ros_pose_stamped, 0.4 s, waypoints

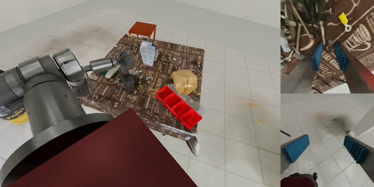R 519 -381 92, 73 -2 -68, -2 -100 0, 74. L 312 580 15, 1 0 -100, -18 -98 0, 25. Base. Head 52 53. Camera 27 64 747, 37 48 -79, 79 -61 0
right_pose: {position: {x: 0.5187, y: -0.3807, z: 0.0924}, orientation: {x: 0.917, y: -0.012, z: 0.398, w: 0.005}}
right_gripper: {position: 0.0740}
left_pose: {position: {x: 0.3125, y: 0.5800, z: 0.0154}, orientation: {x: -0.996, y: 0.092, z: -0.003, w: 0.001}}
left_gripper: {position: 0.0254}
base: {forward: 0.0000, left: 0.0000, turn_left: 0.000}
head: {pan: 0.913, tilt: 0.919}

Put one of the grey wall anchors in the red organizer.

right_pose: {position: {x: 0.5186, y: -0.3807, z: 0.0924}, orientation: {x: 0.917, y: -0.011, z: 0.398, w: 0.004}}
left_pose: {position: {x: 0.3127, y: 0.5800, z: 0.0118}, orientation: {x: -0.996, y: 0.093, z: -0.004, w: 0.001}}
left_gripper: {position: 0.0248}
base: {forward: -0.0002, left: 0.0002, turn_left: 0.000}
